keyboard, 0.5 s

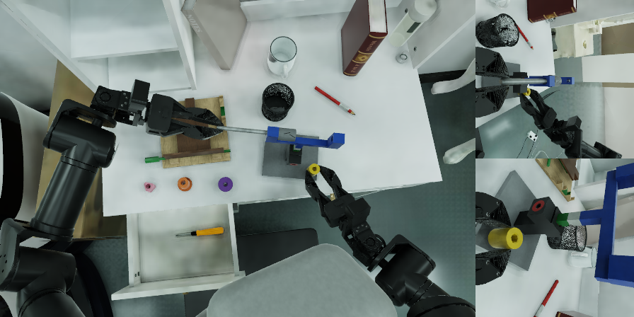R 214 950 160, -37 43 83, 91 0 41, 30. L -46 773 234, 94 34 -10, -11 0 -99, 9. Camera 1003, 0 98 20, 100 0 0

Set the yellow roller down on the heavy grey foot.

R> a1 f11 w3 x30 L> x9
